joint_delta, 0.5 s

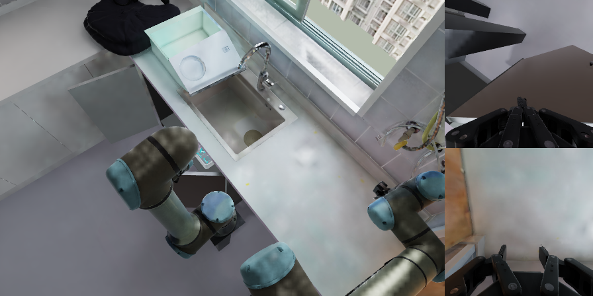R joints 82 -99 115 -116 -89 -8, 470 -141 944, 17 0 -99, 0 100 0, 60. L joints 186 -74 148 -154 -117 65, -42 486 655, 46 -11 -88, -48 81 -35, 1. Camera -132 8 1928, 26 34 -91, 80 -60 0

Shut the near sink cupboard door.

R500500500500500500499 L455517499453497467499
